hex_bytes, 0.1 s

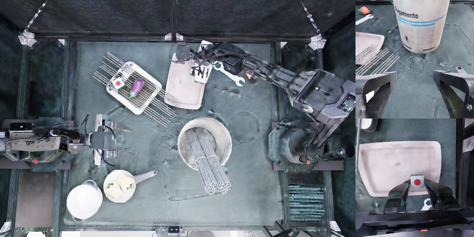R 85 858 295, -26 97 5, 19 0 98, 36. L -145 740 16, 83 55 1, 0 1 -100, 52. Camera 882, 2 99 12, 100 -2 0

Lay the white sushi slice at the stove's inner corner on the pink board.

800800800800800800666800800800800800800000
